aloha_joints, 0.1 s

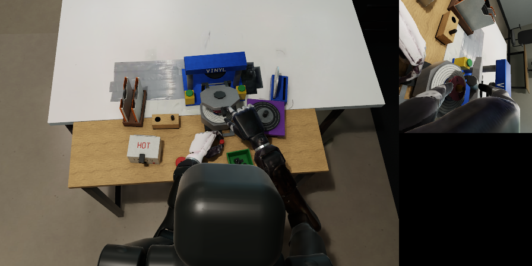R joints -29 -16 23 -16 -61 10 19, 490 -28 175, 52 67 -53, 55 21 81, 35, tips -19 81 182, -20 132 191, -27 87 128, -44 92 126, -64 97 121. L joints -15 -12 -12 -6 66 18 -30, 448 -31 27, 21 -71 -67, 97 7 24, 19, tips -2 106 163, -4 150 168, 13 111 115, 30 104 112, 46 110 111. Camera -16 42 1180, 40 1 -92, 5 -100 1
[-0.260, -0.202, -0.204, -0.101, 1.144, 0.309, -0.531, 0.20, -0.002, 0.106, 0.163, -0.004, 0.150, 0.168, 0.013, 0.111, 0.115, 0.030, 0.104, 0.112, 0.046, 0.110, 0.111, -0.513, -0.285, 0.405, -0.279, -1.067, 0.166, 0.334, 0.34, -0.019, 0.081, 0.182, -0.020, 0.132, 0.191, -0.027, 0.087, 0.128, -0.044, 0.092, 0.126, -0.064, 0.097, 0.121]

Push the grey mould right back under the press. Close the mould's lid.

[-0.260, -0.202, -0.204, -0.101, 1.144, 0.309, -0.531, 0.00, -0.002, 0.106, 0.163, -0.004, 0.150, 0.168, 0.013, 0.111, 0.115, 0.030, 0.104, 0.112, 0.046, 0.110, 0.111, -0.410, -0.260, 0.424, -0.222, -1.108, 0.106, 0.179, 0.38, -0.019, 0.081, 0.182, -0.020, 0.132, 0.191, -0.027, 0.087, 0.128, -0.044, 0.092, 0.126, -0.064, 0.097, 0.121]
